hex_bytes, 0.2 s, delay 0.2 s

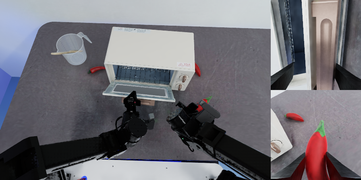R 243 639 228, 44 54 72, 76 20 -62, 30. L -16 633 269, 12 28 95, -5 96 -27, 59. Camera 774, -1 90 43, 100 1 0

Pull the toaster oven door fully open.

800800800800800800BB37F79458256EE7ED7F3508
